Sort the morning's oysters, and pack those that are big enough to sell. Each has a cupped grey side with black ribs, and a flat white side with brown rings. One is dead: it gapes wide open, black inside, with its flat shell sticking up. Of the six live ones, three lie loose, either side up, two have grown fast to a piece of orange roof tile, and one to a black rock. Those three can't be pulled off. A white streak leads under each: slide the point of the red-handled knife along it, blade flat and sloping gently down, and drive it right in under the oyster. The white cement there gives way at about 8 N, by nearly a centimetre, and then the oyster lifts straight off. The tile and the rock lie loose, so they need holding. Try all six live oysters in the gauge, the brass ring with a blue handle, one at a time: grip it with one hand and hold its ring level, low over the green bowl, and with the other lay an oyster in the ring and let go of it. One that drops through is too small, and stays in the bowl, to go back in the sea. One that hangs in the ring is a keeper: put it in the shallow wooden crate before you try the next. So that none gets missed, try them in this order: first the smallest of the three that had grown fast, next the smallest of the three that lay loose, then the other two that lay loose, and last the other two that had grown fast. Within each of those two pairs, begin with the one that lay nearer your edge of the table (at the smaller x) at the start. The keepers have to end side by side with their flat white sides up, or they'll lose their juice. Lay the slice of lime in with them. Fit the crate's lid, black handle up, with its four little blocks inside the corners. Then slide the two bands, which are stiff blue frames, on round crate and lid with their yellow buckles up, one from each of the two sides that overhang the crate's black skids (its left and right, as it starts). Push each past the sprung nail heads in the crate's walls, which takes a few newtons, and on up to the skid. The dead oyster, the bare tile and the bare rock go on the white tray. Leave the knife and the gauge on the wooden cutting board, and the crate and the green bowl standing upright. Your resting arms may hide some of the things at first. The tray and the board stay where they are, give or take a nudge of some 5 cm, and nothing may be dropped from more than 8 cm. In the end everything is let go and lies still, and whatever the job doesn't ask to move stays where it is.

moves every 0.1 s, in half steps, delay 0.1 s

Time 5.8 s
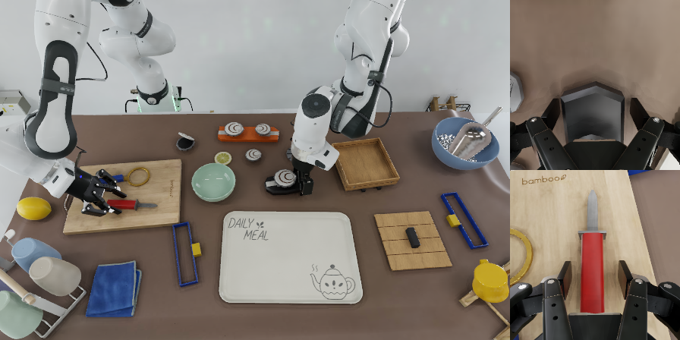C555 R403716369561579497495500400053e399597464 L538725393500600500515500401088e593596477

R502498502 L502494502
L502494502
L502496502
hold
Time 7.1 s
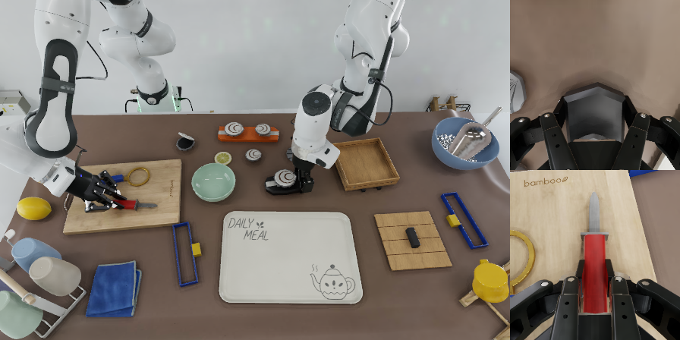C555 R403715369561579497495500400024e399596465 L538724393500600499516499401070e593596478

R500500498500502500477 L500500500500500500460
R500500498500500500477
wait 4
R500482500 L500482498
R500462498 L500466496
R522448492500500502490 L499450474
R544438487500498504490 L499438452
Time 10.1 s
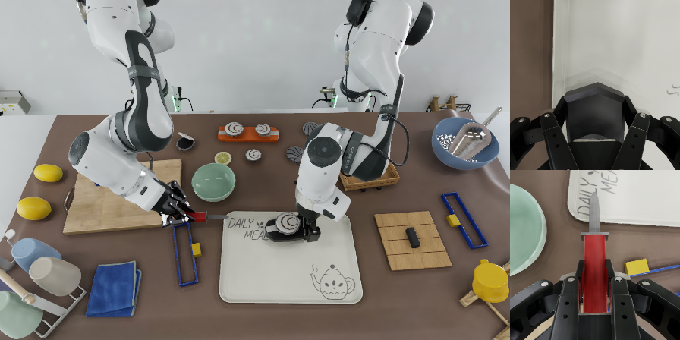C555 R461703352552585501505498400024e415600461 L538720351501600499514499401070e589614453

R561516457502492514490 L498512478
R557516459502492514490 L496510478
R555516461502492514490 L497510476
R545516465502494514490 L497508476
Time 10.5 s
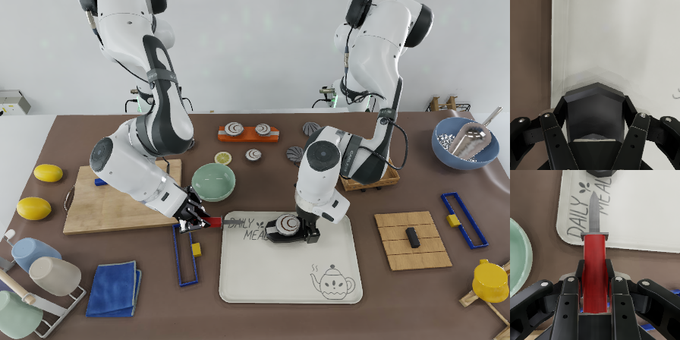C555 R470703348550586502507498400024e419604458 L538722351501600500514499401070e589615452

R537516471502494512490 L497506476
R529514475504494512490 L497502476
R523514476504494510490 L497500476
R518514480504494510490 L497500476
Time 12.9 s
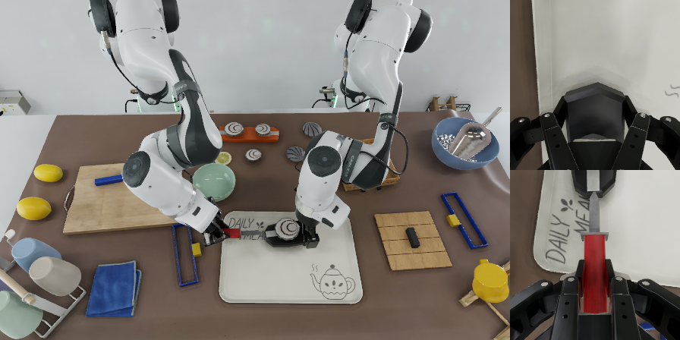C555 R482705341543590504511499401024e426612450 L537722348500600499511499401070e589618450

R500498504
R498498504
R498498504
R498498504
R500498504
R500498504
R500498504
R500498504
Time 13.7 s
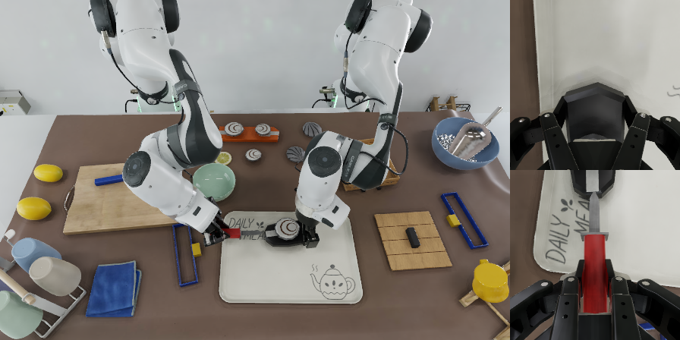C555 R482705341543590504511499401024e426612451 L537723349500600500511500401070e589618450

R500498504
R500500504
R500500504
hold
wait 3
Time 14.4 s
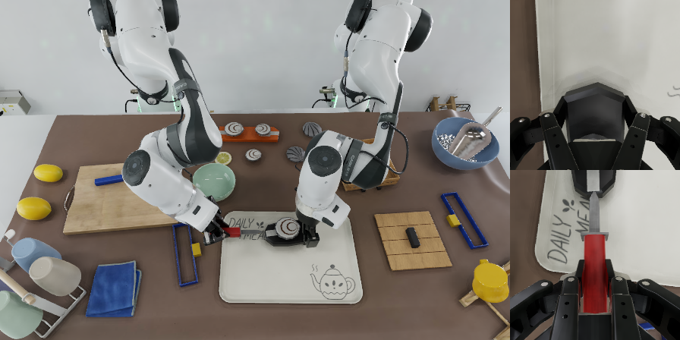C555 R482705342543590504511499401024e426612451 L538722349500600500511500401070e589617451

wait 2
R510510500 L500504498
R522518500498502502490 L500508498
R532524503 L500512498
R536528501 L498512498
R528526497 L498510496
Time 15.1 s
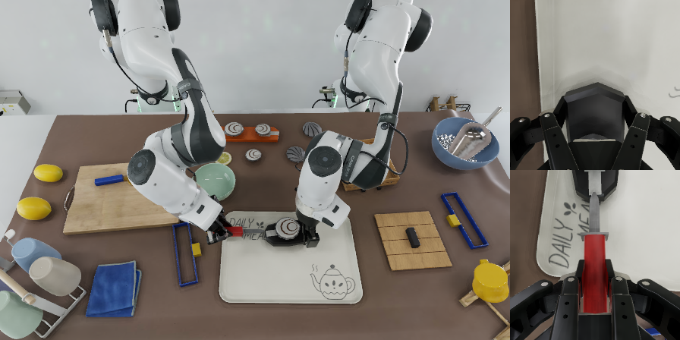C555 R484706343543590504511499401024e426612451 L538723349500600500511500401070e589617451

R524522493 L498508496
R522520488498502502490 L498508496
R518516486 L498508496
R520516486 L498508496
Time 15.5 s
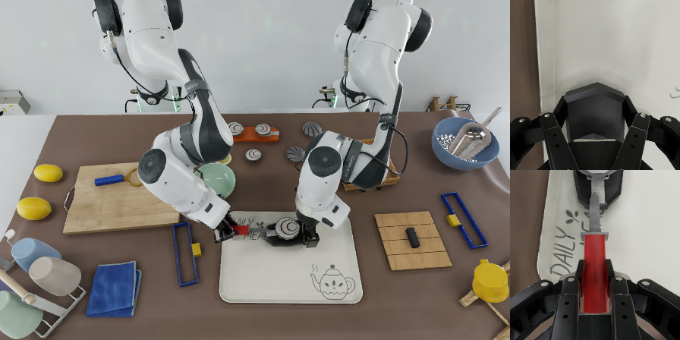C555 R488708345543590504510499401024e428612452 L538723349500600499511499401070e589617451

R520514484 L498508496
R522514484 L500508496
R522512482 L500508496
R522512482 L500508496
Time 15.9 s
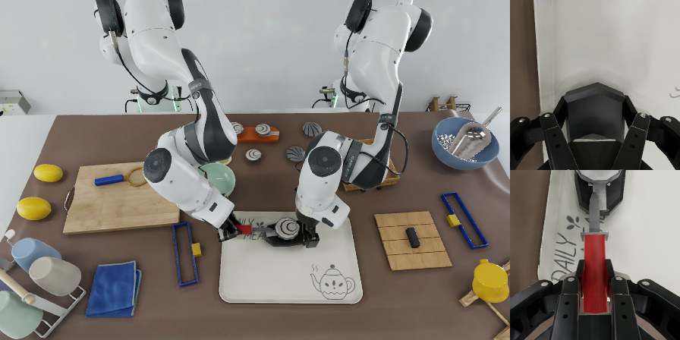C555 R490708345543590504510500401024e429612452 L537723349500600499511499401070e589617451

R518512480 L500508496
R514512478 L500506496
R511512476 L500506498
R509512476 L500506498
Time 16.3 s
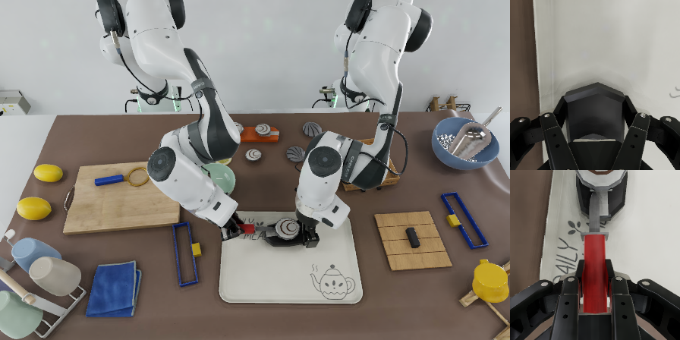C555 R492709346543590504510500401024e429613452 L537723349500600499511499401070e589617451

R509510476 L500506498
R508510478 L500506498
R506508484 L500506498
R502504490 L500506498
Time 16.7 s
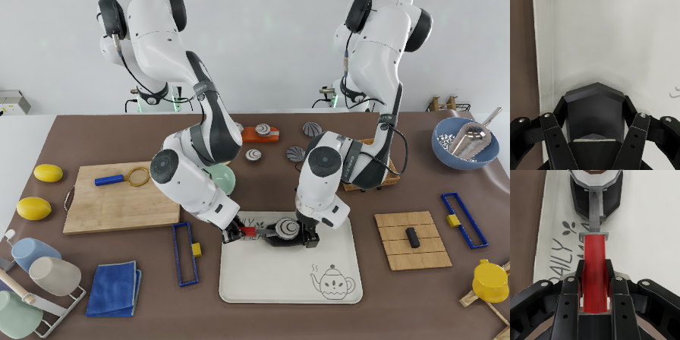C555 R493710344542591503510499400024e430614451 L537723349500600499511499401070e589617451

R498500496 L500506498
R496500500 L500506498
R496498502 L500506498
R496498504 L500506498
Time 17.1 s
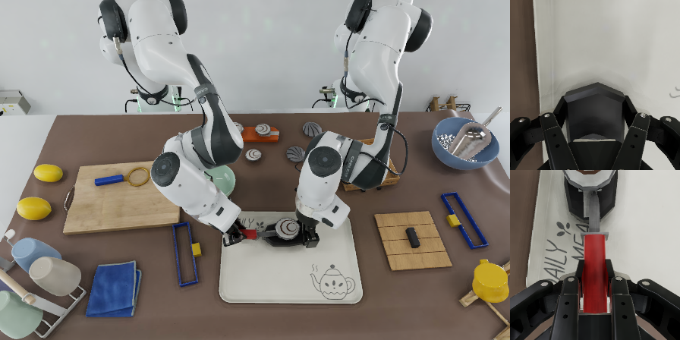C555 R493710343542591502510498400024e430615450 L537723349500600499511499401070e589617451

R498498504 L500506498
R500498504 L500506498
R500498506 L500506498
R500498506 L500506498
R500498506 L500506498
R500498504 L500506498
R500498504 L500506498
R498498504 L500506498
R498498504 L500506498
R498498504 L500506498
R498498504 L500506498
R498498504 L500506498
R498498504 L500506498
L500506498
L500506498
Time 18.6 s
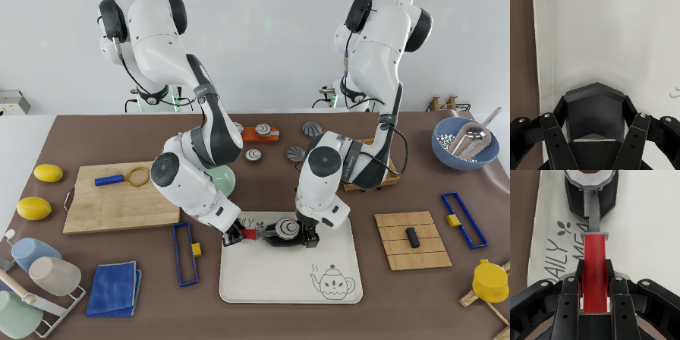C555 R493710343542591503510499400024e430615450 L537723349500600499511499401070e589617451

L500506498
L500506498
L500506498
L500506498
L500506498
L500506498
L500506498
L500506498
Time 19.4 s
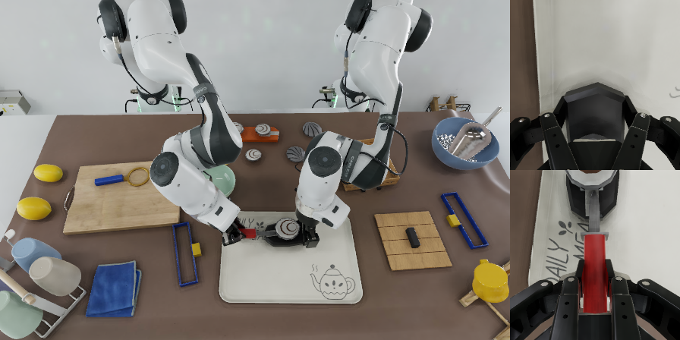C555 R493710343542591503510499400024e430615450 L537723349500600499511499401070e589617451

L500506498
R502506500 L500506498
R504512500 L500506498
R506518502 L500506498
R508520502 L500506498
R516520502 L500506498
R522518502 L500506498
R528516501 L500506498
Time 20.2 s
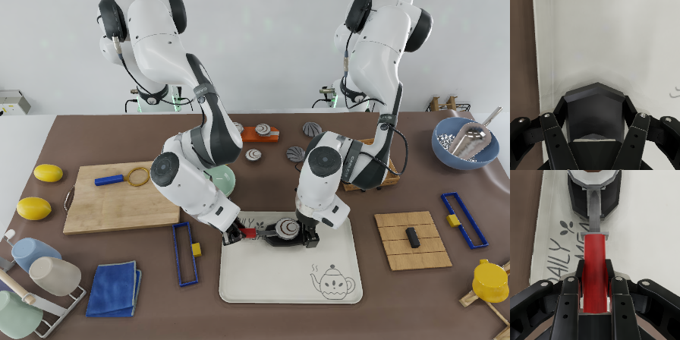C555 R493711344542591504510499401024e430615450 L537723349500600499511499401070e589617451

R532514499 L500506498
R532514495 L496506496
R536512493 L492506496
R542512493 L488506496
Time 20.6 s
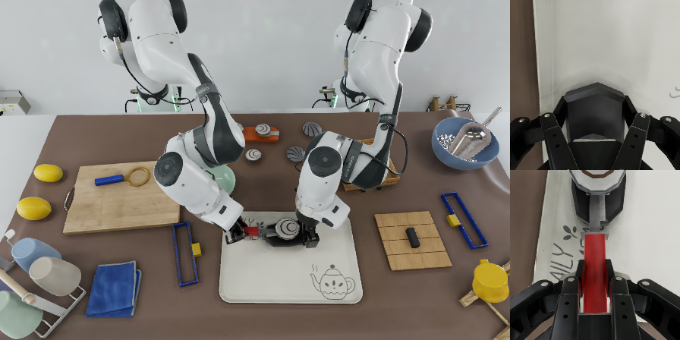C555 R495711345542591504511500401024e430615450 L537723349500600499511499401070e589617451

R550510493 L482506496
R556508495 L478506496
R562506495 L474506495
R568506495 L470506495
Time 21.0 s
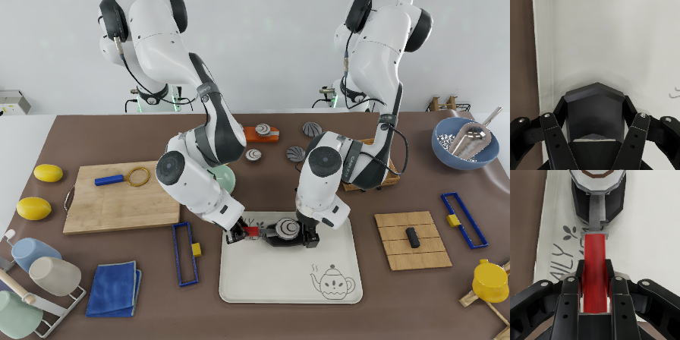C555 R495711345541591504510500401024e431615451 L538723349500600499511499401070e589617451

R572504496 L468506493
R570504496 L468506493
R574504498 L466506495
R578504498 L466506495
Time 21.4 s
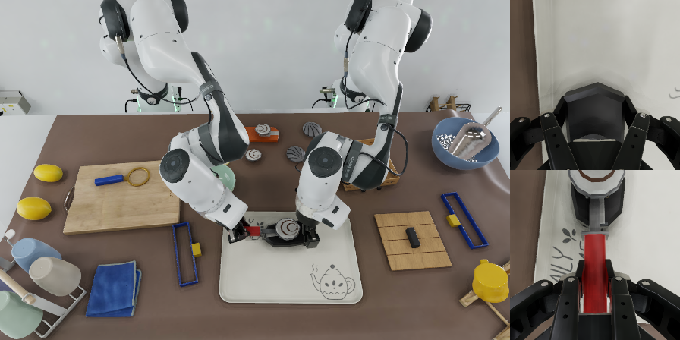C555 R496710345540592503509499400024e431615451 L538723349500600499511500401070e589618450

R578504498 L466506495
R580506498 L466506495
R584506500498500494490 L466506495
R584506500500500494490 L464506497
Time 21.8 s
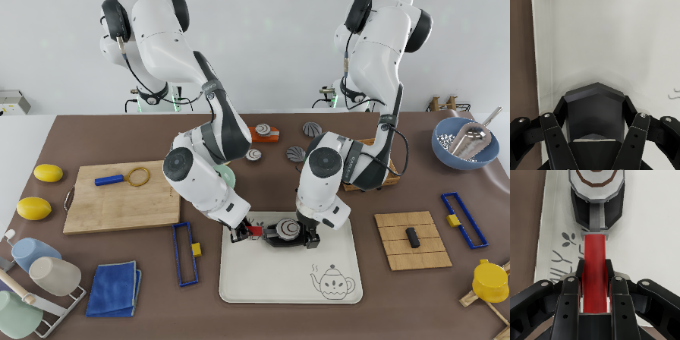C555 R497710345539592503509499400024e432615451 L538723348500600499512499401070e589618450

R582506502500500494490 L464506497
R580508502500500492490 L462506497
R578508502500500492490 L460506499
R578510502500500492490 L460506499
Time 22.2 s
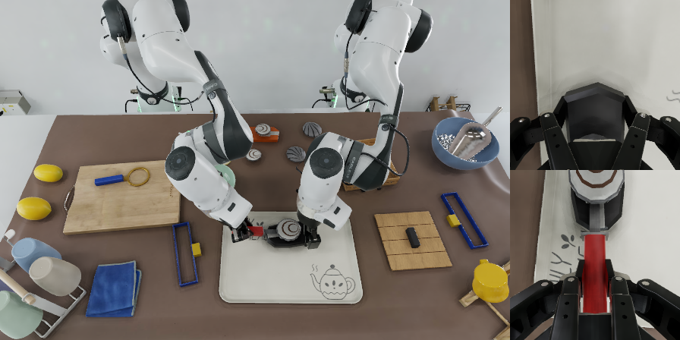C555 R498709345539592502509499400024e432615451 L538723348500600499512499401070e589618450

R578510502500498492490 L460506499
R578510502500500492490 L460506499
R578510502500500492490 L460506499
R558508499500500492490 L466504499
R540508499500500492490 L474504499
R520508496500500492490 L480502500
R498508494500500492490 L486502502
R478508494500500492490 L490500502
R458506491500498492490 L496500502
R444500491500498492490 L496500502
R440492495500498492490 L496500502
R444478497502498492490 L496500502500500500518
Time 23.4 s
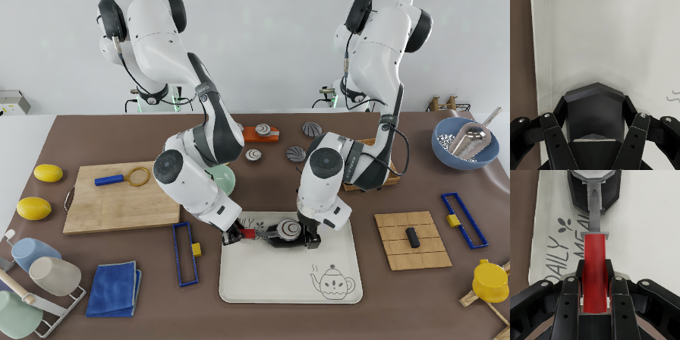C555 R491710343539592502509499400024e429614451 L538723348500600499512499401070e589618450

R450466501502498492490 L496500502500500500518
R468466501500498492490 L496500502500500500518
R480472502500498492490 L496498502500500500513
R494484504500498494490 L496494502
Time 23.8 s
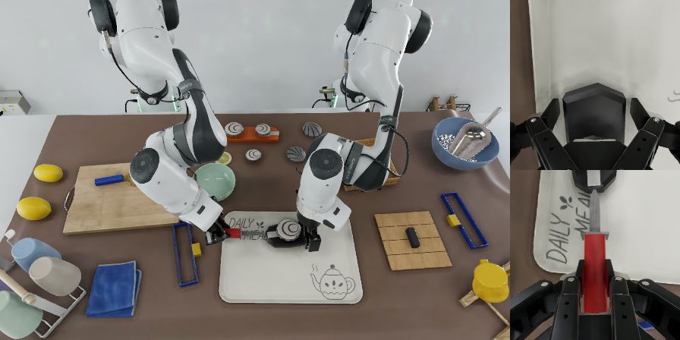C555 R481706342540592503508499400024e425611451 L538725348500600499512500401088e589618450

R502494502500498494490 L498488502
R506500502 L498466502
R508502500 L498446502
R508500500 L498434510
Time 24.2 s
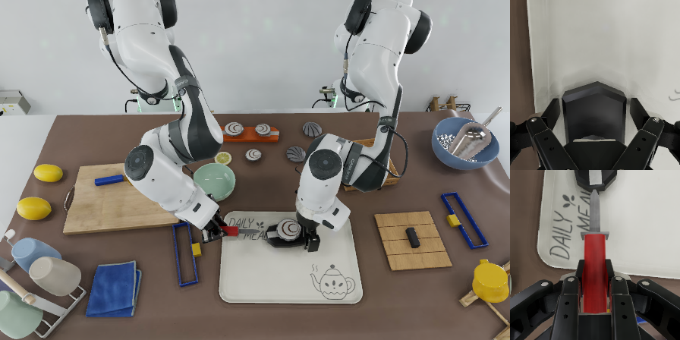C555 R481705343540592503508500400024e424610452 L538724348499600499512499401088e589618450

R508498498498498494490 L500428522
R508498498 L491438552502504498500
R506498498 L480448576504504498500
L482464584504504498500
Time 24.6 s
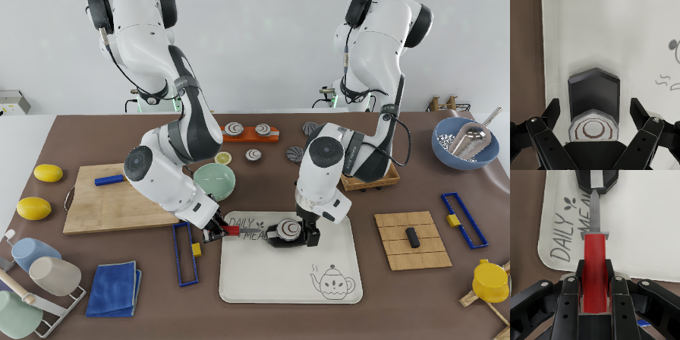C555 R481705343542591503509499400024e424610452 L535715349498600497511498401088e589615453

L482476600504504496500
L482482606504502496500
L480486612502502496500
L488488586
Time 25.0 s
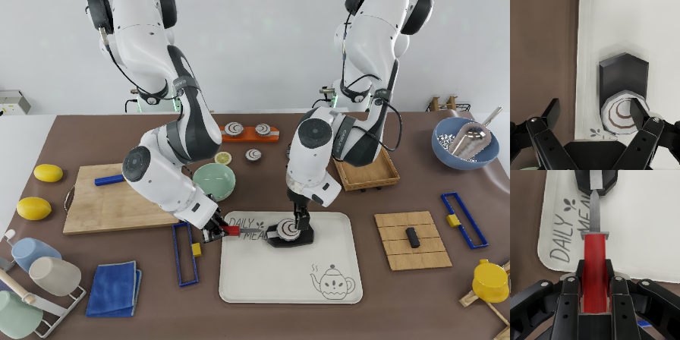C555 R481705343543590503509499400024e424610452 L530712360499600499508499400088e588609459

L488490588
L486492590
L480494600500498500500
L486494582
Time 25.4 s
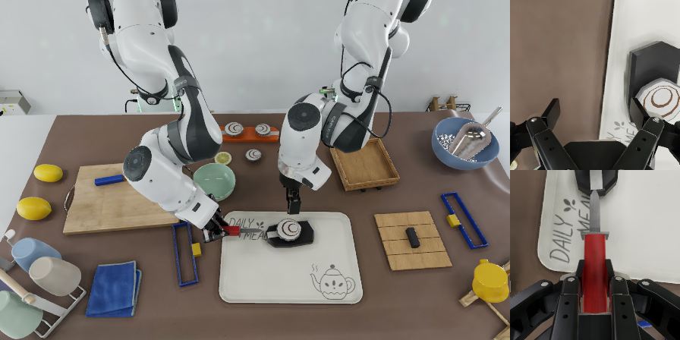C555 R482705343543590503509499400024e425610452 L525711372499600500506500400088e588604466

L486494586
L484492590498500498500
L480494600
L486494580
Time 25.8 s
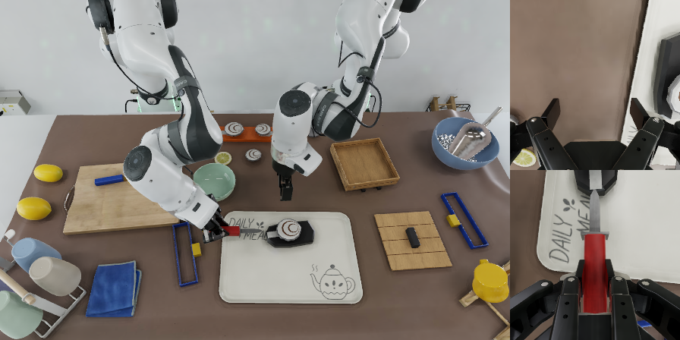C555 R482705342543590503509499400024e425610452 L521711381499600500505500400088e588601471

L486492584
L484492586498498498500
L480492598
L486494580
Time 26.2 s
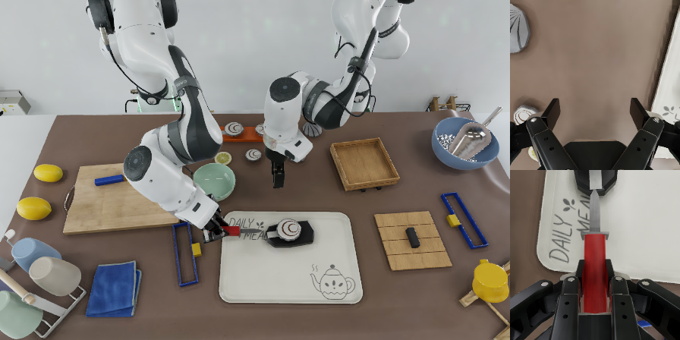C555 R482705342543590503509499400024e425610452 L517710392499600500504500400088e588598477

L486494582498500498500
L486492586
L480494596
L488494576
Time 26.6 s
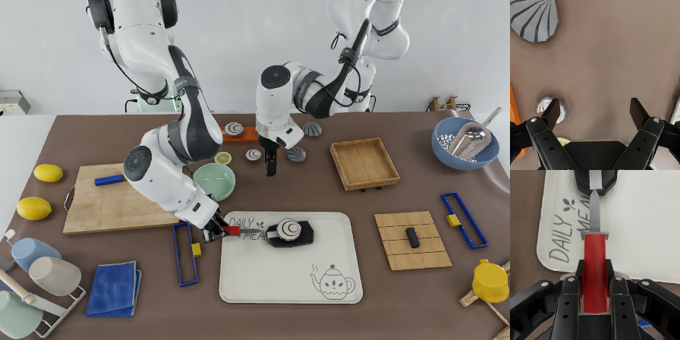C555 R482705342543590503509499400024e425610452 L512710402499600501502501400088e588595482

L488494580496500498500
L486492584
L480494594
L488494576
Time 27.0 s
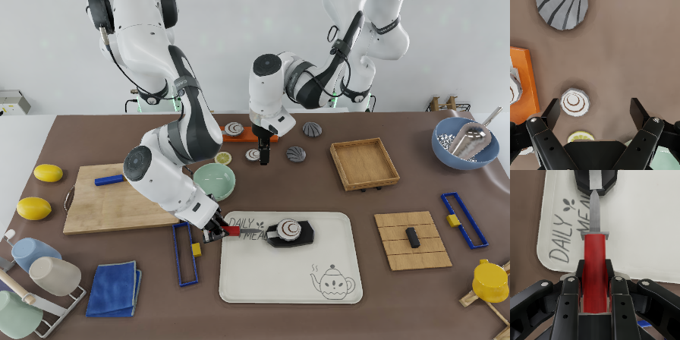C555 R482705342543590503509499400024e425610452 L508710413499600501501501400088e588594487

L488494580496500500500
L488494582
L484494592498500500500
L482494596
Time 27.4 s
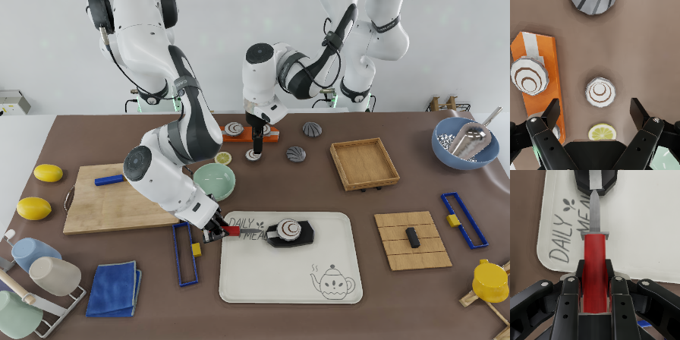C555 R482705342543590503509499400024e425610452 L502709425498600501500501400088e588592492

L484494588496500498500
L488494576
L497494558
L499496548
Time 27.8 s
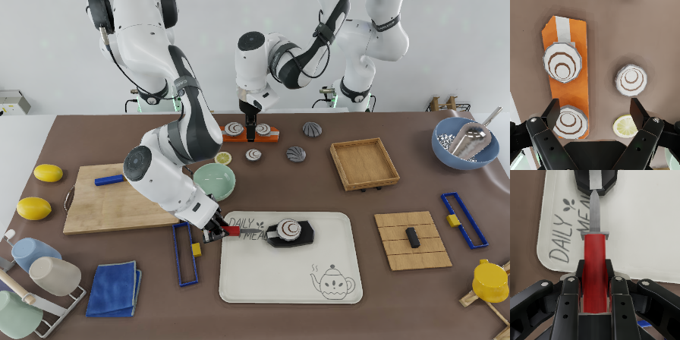C555 R482705342543590503509499400024e425610452 L498709437499600501498501400088e588591496

L503496540
L503498536
L503498534496498498500
L505498528
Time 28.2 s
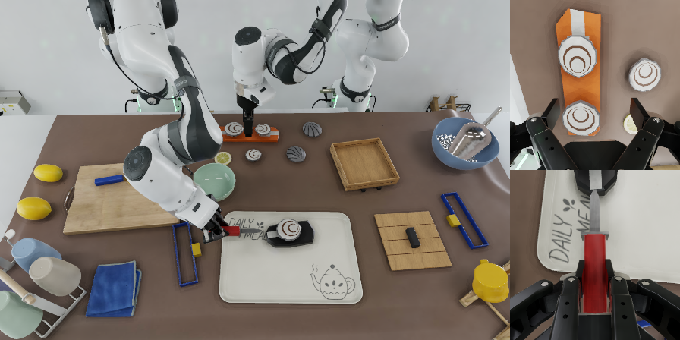C555 R482705342543590503509499400024e425610452 L496709441499600501498501400088e588591498

L507496526
L507496526
L507496528
L507496526
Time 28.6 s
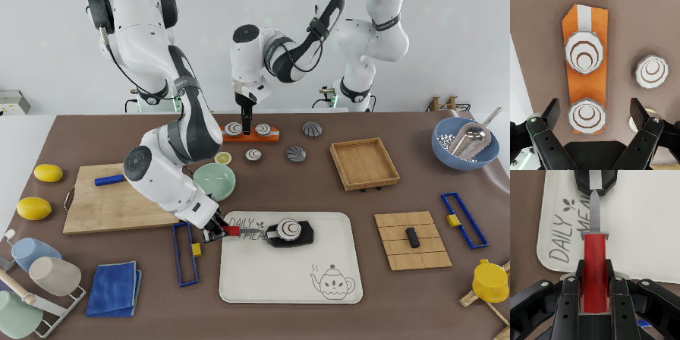C555 R482705342543590503509499400024e425610452 L495709443499600501498501400088e588591498

L510496522
L514498516
L514498514
L516498512
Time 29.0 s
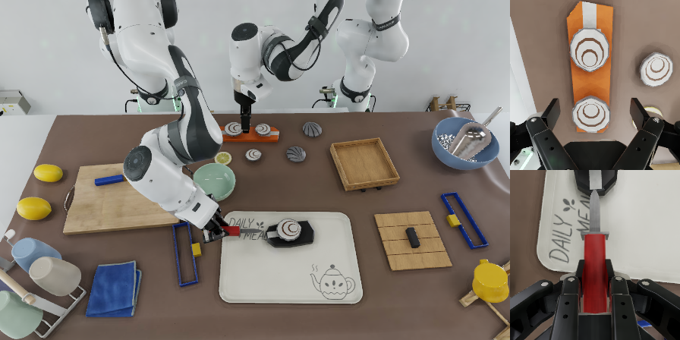C555 R482705342543590503509499400024e425610452 L495709444499600501498501400088e588591499

L512496510
L510496506
L506496502
L502500500
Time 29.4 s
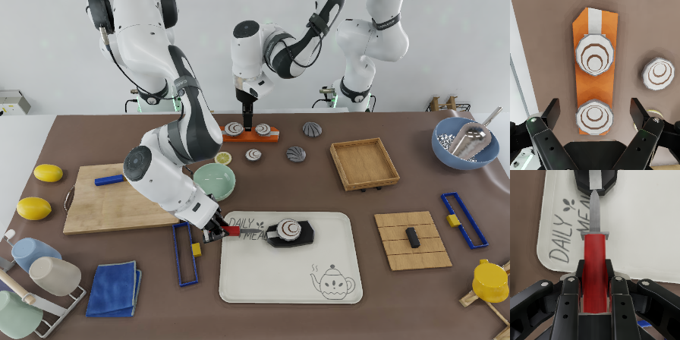C555 R482705342543590503509499400024e425610452 L497708446500600499499499400088e589590501

hold
L496504498
L496502498
L496502498
L496502498
L496502498
L496502498
L496502498
L496502498
L496502498
L496502498
L496502498
L496500498
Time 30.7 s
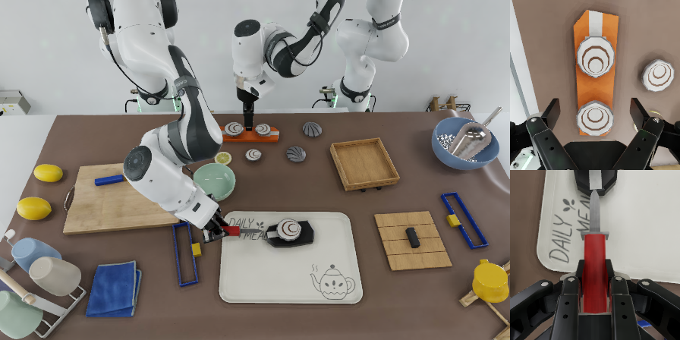C555 R482705342543590503509499400024e425610452 L497708446500600499499499400088e589590502

L496500498
L496498498
hold
hold
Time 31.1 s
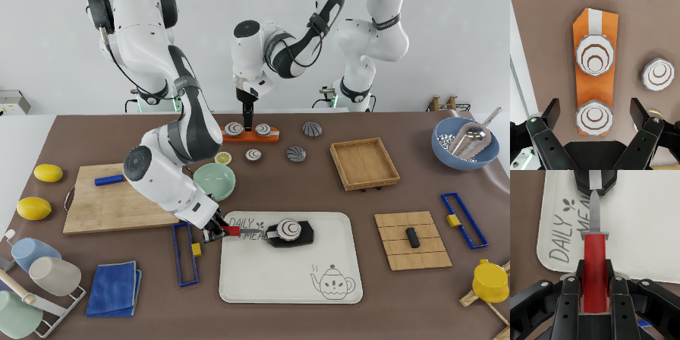C555 R482705342543590503509499400024e425610452 L496708446500600499499499400088e589590501

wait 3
L504518500502502500500
L504536500
L502552500
L502558500
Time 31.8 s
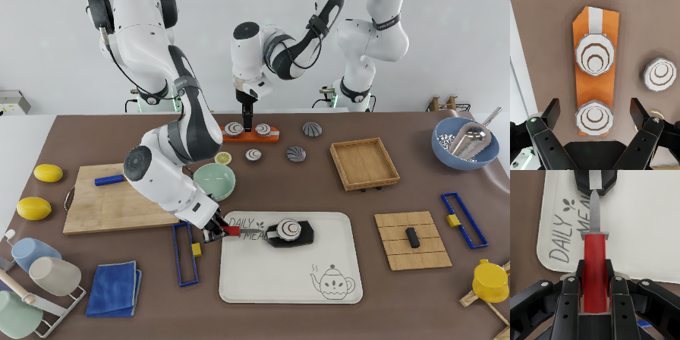C555 R482705342543590503509499400024e425610452 L496711446499600500499500400088e588591499

L506556498
L508542496
L510534494494502498500
L512526494492502498500
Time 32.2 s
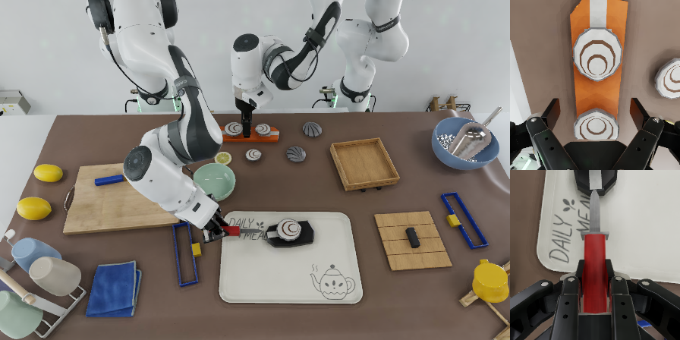C555 R482705342543590503509499400024e425610452 L495717446499600503499503400088e586592495

L512524494492502498500
L512526496492502498500
L512524496494502498500
L512524496494502498500
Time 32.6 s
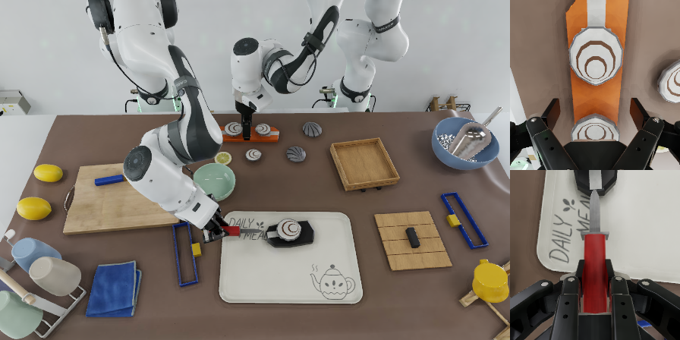C555 R482705342543590503509499400024e425610452 L495720446499600502499502400088e585592493

L510522496494502500500
L510518496494502500500
L512514496494502498500
L514510494494502498500
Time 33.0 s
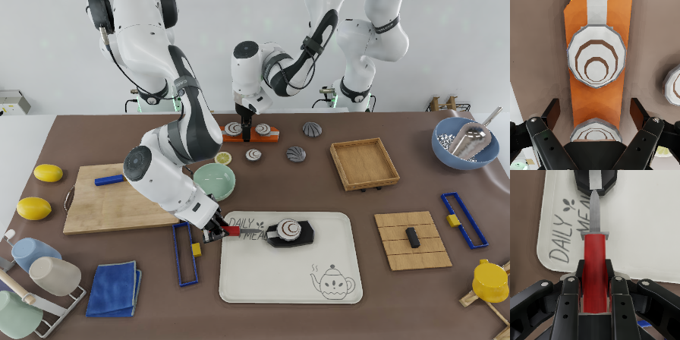C555 R482705342543590503509499400024e425610452 L495722446499600503498503400088e584593492

L512506494492500498500
L512506494492500498500
L512506494492502498500
L512504498
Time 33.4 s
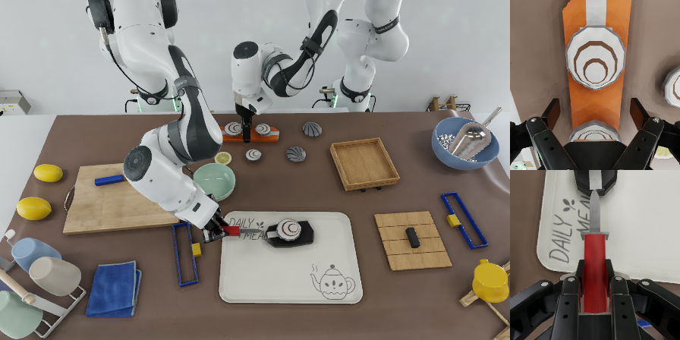C555 R482705343543590503509499400024e425610452 L495723446499600501499501400088e584593492

L508502500
L506500500
L504496498
L502494498
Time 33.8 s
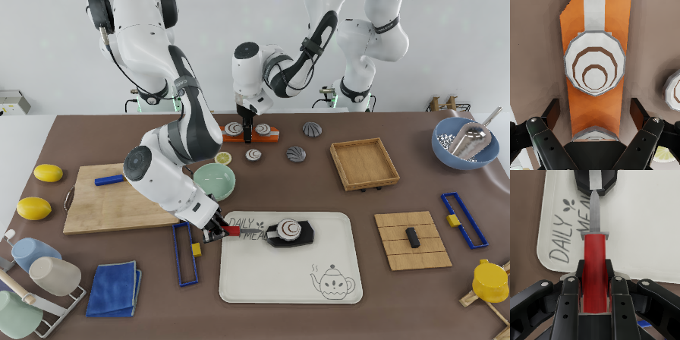C555 R482705343543590503509499400024e425610452 L496724446500600500498500400088e584593492

L502494500
L502494500
L502496502
L502496502
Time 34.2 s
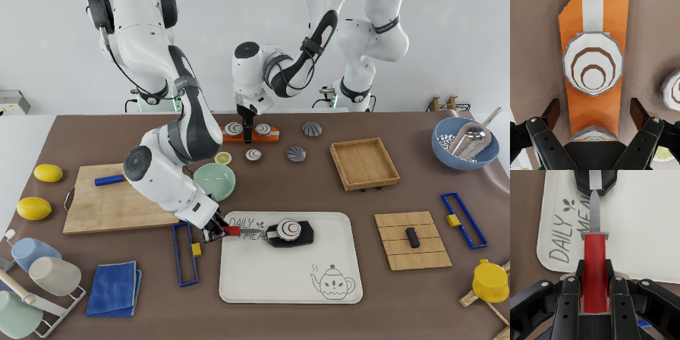C555 R482705343543590503509499400024e425610452 L496724445499600499498499400088e584593492

hold
hold
hold
hold
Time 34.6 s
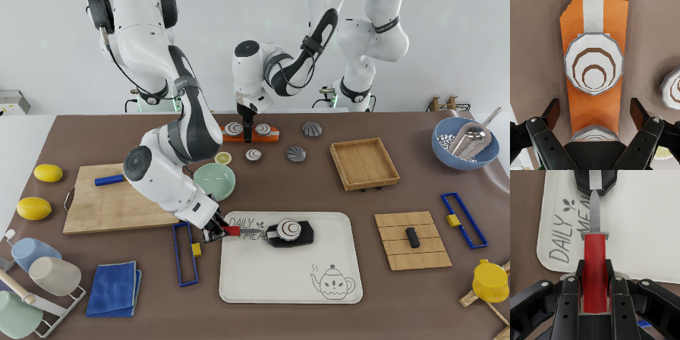C555 R482705343543590503509499400024e425610452 L496723445499600499497499400088e585593493

hold
L500502502502498500460
L500502502502498500460
L500502502502500500460
L500500502502500500460
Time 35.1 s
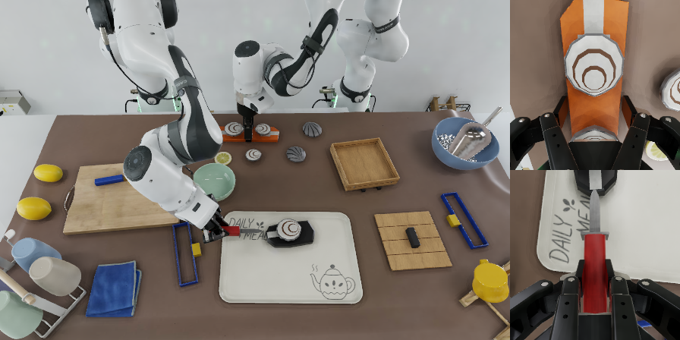C555 R482705342543590503509499400024e425610452 L497723445500600499498499400066e585593493

L500500502502500500460
L500500502502500500460
L500500502502500500460
L500500502
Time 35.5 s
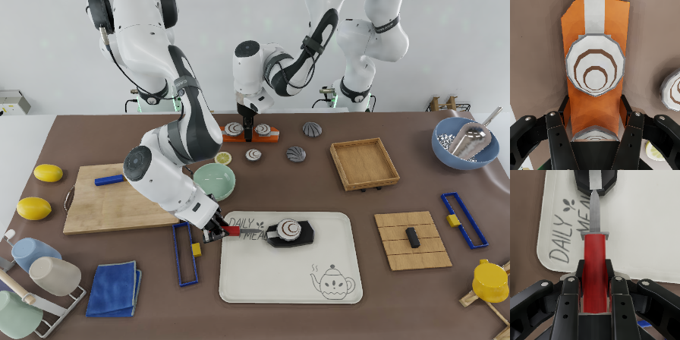C555 R482705343543590503509499400024e425610452 L497723445500600499498499400062e585593493

L500500502
L500500502
L500500502
L500484500
L500466500
R500488506 L514454482500504500490
R500474512500504500490 L527440461498506500490
R501472536500506500490 L543442437498510502490
